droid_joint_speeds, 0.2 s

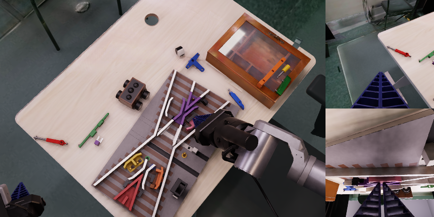R joints -2 -52 23 -109 -25 41 117, 396 -295 42, 57 10 -82, -20 98 -1, 7. L joints -33 66 -65 -119 -11 51 1, 444 209 115, 81 -14 -57, -17 -99 0, 2. Camera 169 -56 1024, 29 -16 -94, -48 -88 0

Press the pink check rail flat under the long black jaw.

[0.00, 0.00, 0.00, 0.00, 0.00, 0.01, 0.00, 0.79, 0.00, 0.00, 0.00, 0.00, 0.00, 0.00, 0.00, 0.99]
